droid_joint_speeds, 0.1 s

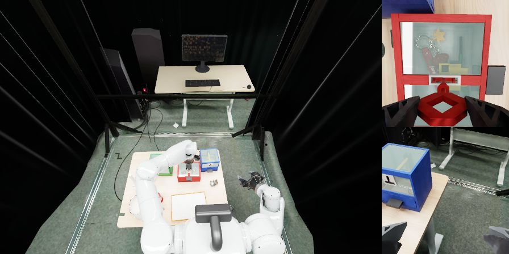R joints -117 -78 123 -135 -1 49 49, 361 -294 241, 78 24 -57, 30 -96 0, 79. L joints 0 -69 20 -72 -25 46 -63, 480 84 165, 0 2 -100, -100 0 0, 42. Camera -57 72 1274, 64 -1 -77, -3 -100 -1

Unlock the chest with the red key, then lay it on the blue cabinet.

[0.00, 0.00, 0.00, 0.00, 0.00, 0.00, 0.00, 0.00, -0.18, 0.06, -0.01, -0.14, -0.01, 0.07, -0.16, 1.00]
